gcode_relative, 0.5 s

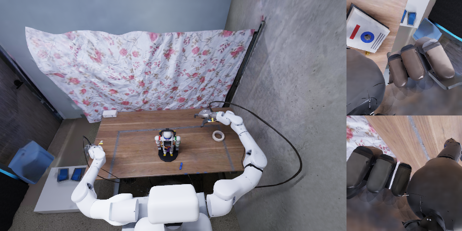R 661 -263 274, 15 9 -98, -91 -37 -17, 84, tips -56 -108 237, -60 -208 243, -20 -140 138, -1 -142 133, 16 -149 128. L 523 646 50, -23 10 -97, 39 92 0, 91, tips -98 112 211, -102 221 215, -43 152 124, -25 150 119, -8 162 111. Camera -118 13 1284, 65 -4 -76, -6 -100 1

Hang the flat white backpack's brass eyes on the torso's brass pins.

T1 G91 G1 X0.0 Y0.0 Z0.0 A0.0 B0.0 C0.0 S85.9
T2 G91 G1 X-3.1 Y1.1 Z-23.6 A0.0 B0.0 C0.0 S93.0
